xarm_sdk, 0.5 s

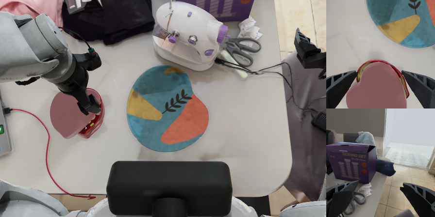R 461 -307 198, 92 25 -29, 27 -96 2, 79. L 357 216 76, 4 -17 -98, -86 -50 6, 79. Camera -7 -17 886, 38 6 -92, 3 -100 -5
right.set_servo_cartesian([460.7, -306.6, 198.2, 176.8, -73.1, 18.5])
right.set_gripper_position(850)
left.set_servo_cartesian([357.4, 215.7, 75.6, 176.6, -9.6, -59.2])
left.set_gripper_position(850)

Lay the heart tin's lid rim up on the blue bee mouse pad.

left.set_servo_cartesian([355.1, 218.8, 63.5, 176.5, -9.8, -59.0])
